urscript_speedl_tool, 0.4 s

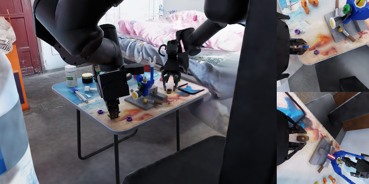R 147 444 1055, -14 74 -65, -98 0 21, 33. L -92 436 793, 9 99 5, 35 1 -94, 15. Camera 461, 0 40 92, 100 0 0

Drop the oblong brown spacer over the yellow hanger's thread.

speedl(in_tool([-0.001, 0.000, 0.002, -0.01, -0.01, 0.00]), a=5) # right
rq_move(173) # right
speedl(in_tool([0.000, 0.000, 0.000, 0.00, 0.00, 0.00]), a=5) # left
rq_move(255) # left
